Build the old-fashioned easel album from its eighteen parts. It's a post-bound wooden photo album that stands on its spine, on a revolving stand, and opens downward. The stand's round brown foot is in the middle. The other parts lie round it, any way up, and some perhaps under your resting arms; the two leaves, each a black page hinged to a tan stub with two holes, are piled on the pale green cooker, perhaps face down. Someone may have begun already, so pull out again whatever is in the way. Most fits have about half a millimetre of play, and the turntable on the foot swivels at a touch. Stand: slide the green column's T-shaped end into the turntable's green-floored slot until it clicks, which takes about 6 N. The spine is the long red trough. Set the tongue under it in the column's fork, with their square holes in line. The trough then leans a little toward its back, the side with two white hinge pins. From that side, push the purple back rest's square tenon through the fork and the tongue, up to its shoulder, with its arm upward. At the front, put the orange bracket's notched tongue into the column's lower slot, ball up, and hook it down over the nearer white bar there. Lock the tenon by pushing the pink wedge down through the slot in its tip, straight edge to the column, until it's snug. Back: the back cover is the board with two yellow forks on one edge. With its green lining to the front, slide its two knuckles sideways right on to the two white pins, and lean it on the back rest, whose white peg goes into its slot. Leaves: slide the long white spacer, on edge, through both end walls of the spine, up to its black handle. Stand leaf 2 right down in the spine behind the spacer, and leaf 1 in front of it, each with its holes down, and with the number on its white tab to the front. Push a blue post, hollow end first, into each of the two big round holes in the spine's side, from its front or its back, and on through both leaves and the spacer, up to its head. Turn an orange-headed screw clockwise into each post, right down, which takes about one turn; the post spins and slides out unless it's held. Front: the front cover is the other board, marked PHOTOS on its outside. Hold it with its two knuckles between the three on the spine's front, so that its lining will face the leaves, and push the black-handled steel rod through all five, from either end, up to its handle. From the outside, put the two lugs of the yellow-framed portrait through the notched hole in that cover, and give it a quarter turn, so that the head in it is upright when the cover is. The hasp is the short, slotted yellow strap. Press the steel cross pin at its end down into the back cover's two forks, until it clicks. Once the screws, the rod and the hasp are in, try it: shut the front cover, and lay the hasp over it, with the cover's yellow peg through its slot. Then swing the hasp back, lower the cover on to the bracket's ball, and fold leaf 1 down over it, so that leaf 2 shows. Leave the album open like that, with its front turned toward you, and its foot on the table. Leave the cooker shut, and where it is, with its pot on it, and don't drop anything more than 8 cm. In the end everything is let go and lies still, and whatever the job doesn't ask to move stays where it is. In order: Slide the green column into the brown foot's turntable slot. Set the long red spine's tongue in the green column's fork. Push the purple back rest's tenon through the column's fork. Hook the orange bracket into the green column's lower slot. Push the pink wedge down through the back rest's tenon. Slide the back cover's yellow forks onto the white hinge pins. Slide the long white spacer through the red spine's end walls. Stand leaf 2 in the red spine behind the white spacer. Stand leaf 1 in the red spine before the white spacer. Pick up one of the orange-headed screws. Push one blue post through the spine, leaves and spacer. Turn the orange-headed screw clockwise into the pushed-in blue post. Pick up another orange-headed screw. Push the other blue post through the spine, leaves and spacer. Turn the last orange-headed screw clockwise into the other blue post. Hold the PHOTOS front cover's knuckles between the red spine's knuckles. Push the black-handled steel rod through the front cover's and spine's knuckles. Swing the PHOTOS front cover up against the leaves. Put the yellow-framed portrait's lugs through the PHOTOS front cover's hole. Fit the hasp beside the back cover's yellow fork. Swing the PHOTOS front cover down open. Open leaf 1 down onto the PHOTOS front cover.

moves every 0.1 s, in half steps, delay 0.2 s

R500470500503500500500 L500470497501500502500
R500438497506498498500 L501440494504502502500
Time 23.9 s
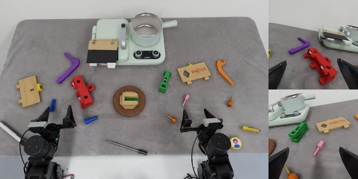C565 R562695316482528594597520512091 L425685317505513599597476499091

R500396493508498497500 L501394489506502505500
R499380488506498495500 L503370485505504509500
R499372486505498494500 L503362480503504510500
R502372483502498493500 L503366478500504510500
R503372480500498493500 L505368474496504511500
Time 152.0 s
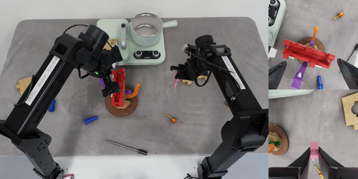C565 R542682349457588521590541514013 L485655332540591514535499406091

R407404511568450523490 L498502507
R407404504568450523490 L499502506
R405406492568448523490 L499500506
R405410482568446523490 L499500506
R407420468568444523490 L499502506
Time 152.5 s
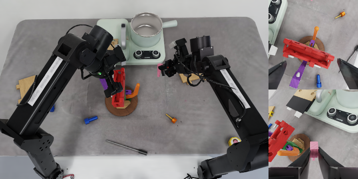C565 R521664349431563536567535565013 L485656331538591515537500407091

R411428460569444525490 L499502506
R413460449565442526490 L499502506
R415484442561438524490 L499502506
R433528453543446517490 L499502506
R452560467527456512490 L501502504
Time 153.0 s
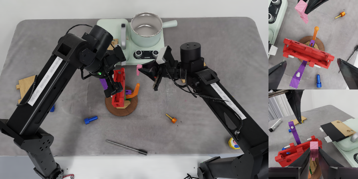C565 R501657338409535521525506597013 L485655331537592515537500407091

R474574482512472506490
R487562490505482504490
R495540496504488502490
R496530498502492503490
R497512500502494503490
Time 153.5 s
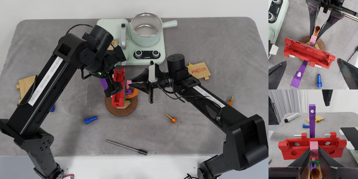C565 R496675333405531503503501600013 L485656332537592516537501407091

R497496500505496504490
R497488500505496504490
R497486500505498504490
R497488500504498505490
R498488501504498505490
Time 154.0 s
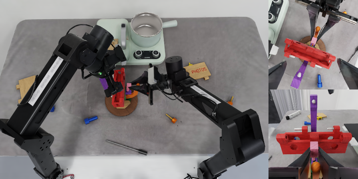C565 R496677333405532501502502600013 L485656332537592516537501407091

R497488500504498505490
R497488500
R497490500
R497490500
R497490500
R497490500
R497490500
R499492498
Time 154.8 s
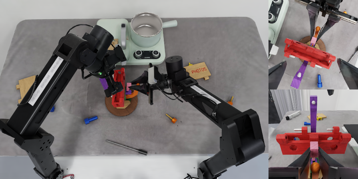C565 R496677334405531501502501600013 L485656332537592516537501407091

R499494498
R499494498
R499492498
R499492498
R499492498
R497492500
R497492500
R500494500
R500494500
R498500501
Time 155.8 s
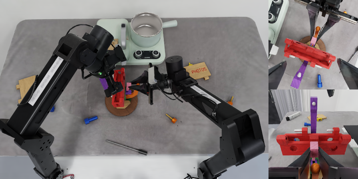C565 R495676333405530501501501600013 L485656332537592516537501407091

R497506500
R496510501
R496512501
R496512501
R496508501
R496502501
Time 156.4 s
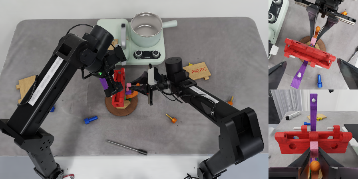C565 R495679334405530501502500600013 L485656332537592516537501407091

hold
hold
hold
hold
hold
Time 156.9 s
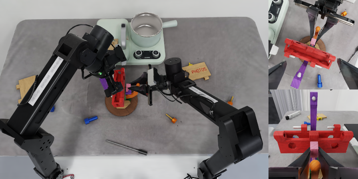C565 R495679334404530501501500600013 L485656332537592516537501407091

hold
hold
R500502500
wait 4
R500506500
R500512500
R499514498
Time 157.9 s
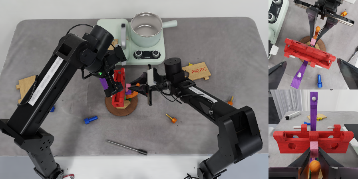C565 R495680334404529501501500600013 L485656332537592516537501407091

R498512501
R498514501
R500510500
hold
hold
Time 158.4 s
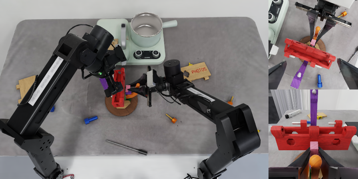C565 R495683334404529501501500600013 L485656332537592516537501407091

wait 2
R500508500
R500516500
R500522500497500500490
R500522500496502498490
R499522498
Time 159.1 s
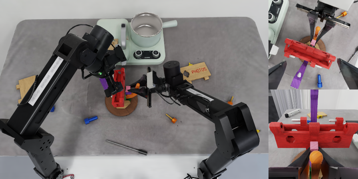C565 R494685334404529501501500600013 L485656332537592516537501407091

R500524497
R502524499495500496490
R502530499494502495490
R500530497494502495490
R500530497492502493490
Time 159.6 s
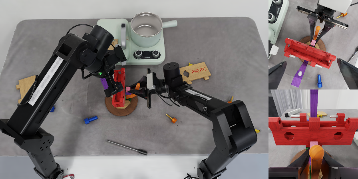C565 R494687334404528501501500600013 L485656332537592516537501407091

R502530496491504492490
R503530498493504490490
R503530498493504490490
R502514499495504494490
R500500500499502496490
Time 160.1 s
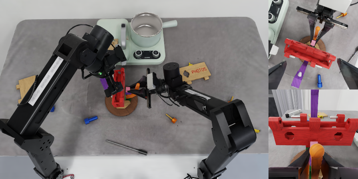C565 R494687334404527500500499600013 L485656332537592516537501407091

hold
hold
hold
hold
hold
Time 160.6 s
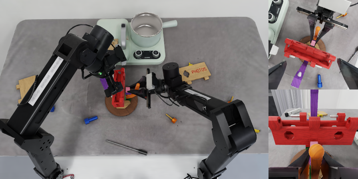C565 R494687334404529501501500600013 L485656332537592516537501407091

hold
R503498500500500500521
R500496500500500500521
R500496500501500502516
R500494503
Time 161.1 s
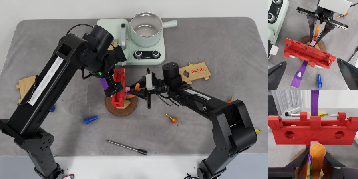C565 R494688333405530500501501600031 L485656332537592516537501407091

R500494503
R500494503
R500494503
R500492503
R500492503
R500494503
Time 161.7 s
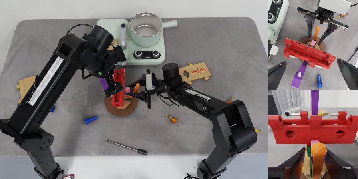C565 R494688333404530501501500600033 L485656332537592516537501407091

R498496501
R498496501
R500496503
R500496503
R498496501
hold
R500496503
R500496503
R500496503
R498496501
R521488501500500500540 L489476509508498497470
R544482501500500500540 L479452516517498492470
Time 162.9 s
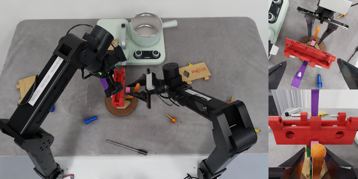C565 R494687333404529501501500600033 L485656332537592516537501407091

R567472499500500503540 L443456544525494503483
R576468494502498506524 L416470567529490515500
R573468490501500514511 L393506580522486529500
R563472484499502521500 L389526578516486533500
R545478483500500520500 L385544571508488540500
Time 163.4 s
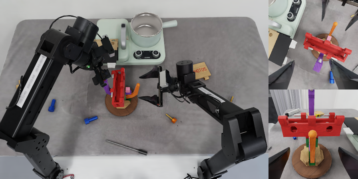C565 R510682334404526504504501600090 L471650343529590533543518412061

R532478486501498517500 L384552562503490540500
R515486491500498510500 L382558550496492541500
R504492495 L381558546493492540500
R500494497 L380564534488494540500
R499496496 L380566527485494539500
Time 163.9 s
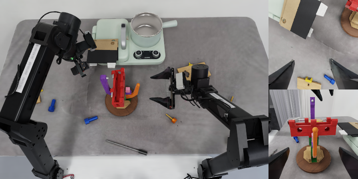C565 R517679332402517505506502600090 L443664357496594534543532416061

R499496496 L379570517478494537500
R499496496 L380572509475496537500
R498496497 L382578497470498533500
R498496497 L385578492468500530500
R500498497 L398580482464500522500
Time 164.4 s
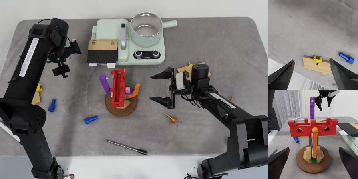C565 R517678332401516505506502600090 L412684360465593512538526411061

L409582477463502518500
R499498496 L432574477466502511500
R498498497 L447566477469502506500
R498498497 L470552480477502500500
R499498496 L479540483482502499500
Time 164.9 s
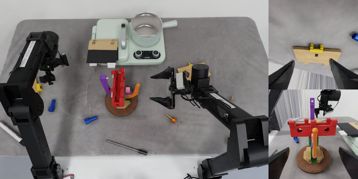C565 R517678332401516505506502600090 L395702357456589491536508407061

L491520489489502499500
L497508492494502499500
L498500494
R499498498 L498498494
R499498498 L499496496
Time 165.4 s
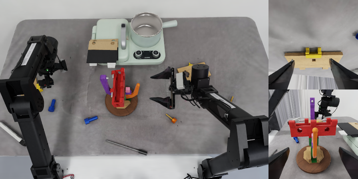C565 R517678332401516505505502600090 L392707355456589485536502407061

L498498494
L498498494
L498498497
L498498497
L499498496
L499498496
L499498496
L499498496
L490512493
L481526489
L484522495
L486520498
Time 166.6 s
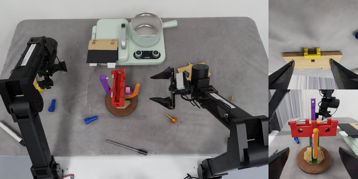C565 R516678332401516504505501600090 L391709353457589484536500407061

L489520499500500503500
L488522497
L488518497
L490516497
L492514499
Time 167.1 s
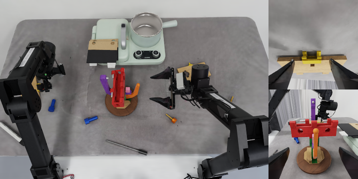C565 R516678331401516504505501600090 L388714352456588484536501407061

L492516499
L492520496
L490518497
L493512498
L497506500
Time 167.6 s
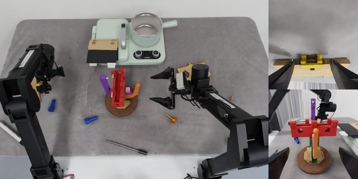C565 R516678331401516504505501600090 L387716352456588484536501407061

L499504498
hold
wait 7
L500500500500500500460
L500500500500500500460
L500500500500500500460
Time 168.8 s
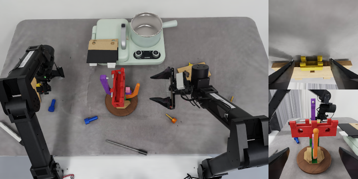C565 R516678331401516504505501600090 L386717352456588483536501407046

L500500500500500500463
L500500500500500500463
L500500500500500500463
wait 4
L500474500
L500448500
L521428527520494490490
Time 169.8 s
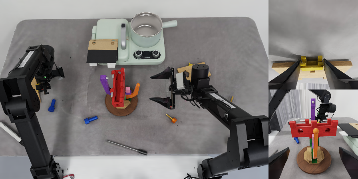C565 R516678331401516504505501600090 L386717351456588483536500407038

L543420555543488480490
L568422579558484468490
L581426592566484462490
L587424590565488457490
L588416589563492457490
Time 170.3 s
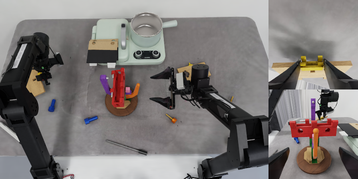C565 R516678331401516504505501600090 L397700364473596509545521413038

L590408577557496456490
L592402571554500456490
L594392559550504454490
L595386551549508455490
L595382535544514456490
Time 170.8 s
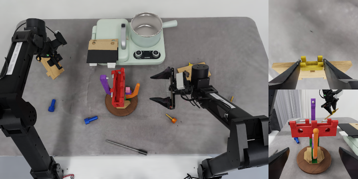C565 R516678331401516504505501600090 L417680380504588548557537427038

L596378527541518456490
L597378511537522456490
L598376500535524458490
L598376483534528459490
L599378472531532461490
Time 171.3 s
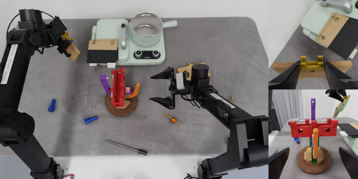C565 R516678331401516504505501600090 L438656383538565566560537430038

L597384456526536465490
L596390444524538466490
L594402425518542468490
L590412413514544472490
L586438399506548478490
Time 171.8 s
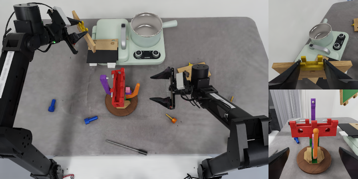C565 R516678331401516504505501600090 L459633372569540560550534420038

L582460387499550483490
L570502381485548491490
L560532381477544500490
L540558391472536509490
L526568402473530514490
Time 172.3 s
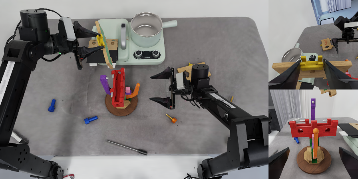C565 R516678331401516504505501600090 L476630347589535528521522405038

L511560419475524514490
L505548431478520514490
L501534449486516511490
L500528460489512509490
L500510477495506504490
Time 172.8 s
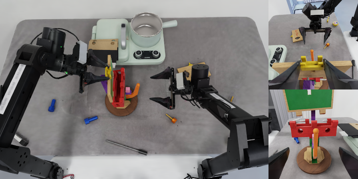C565 R516678331401516504505501600090 L479646329586550503502502400038

L503496488
L505490496
L505490496
L505490496
L505488496
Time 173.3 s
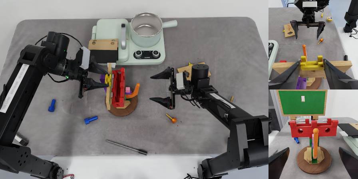C565 R516678331401516504505501600090 L479648327585553499500498400038

L503488498
L503488498
L505488496
L503488498
L503488498
L503488498
L503488498
L506494501
L506498505504502495490
L508502507504504495490
L508500507504504495490
L508498507504502495490
L509496505504502495490
L508494504504502495490
L506494501
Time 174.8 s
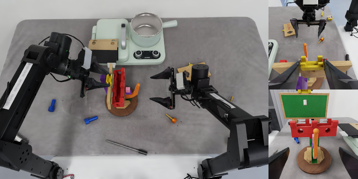C565 R516678331401516504505501600090 L479651328585553499499499400038

L504496502
L504496502
L504496502
L504494502
L504494502
L504496502
L504496502
L504496502
L504496502
L504494502
L503496500
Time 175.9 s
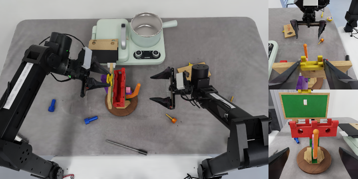C565 R516678331401516504505502600090 L480651329586552498499499400038

L502496499
L502494499
L500494497
L500494497
L499496498
L497498500
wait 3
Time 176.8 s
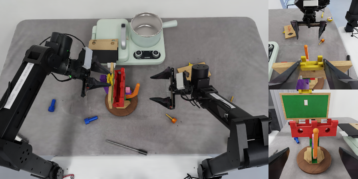C565 R516678331401516504505502600090 L480651329586551499499500400038

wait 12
L501498504500502500504
L501498512
L501500512
L501500512
L501500514
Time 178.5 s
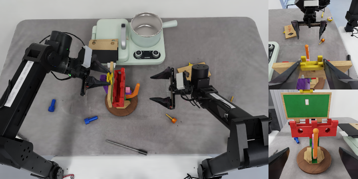C565 R516678331401516504505502600090 L480651330586552498498500400038

L501500512
L501500504
hold
hold
hold
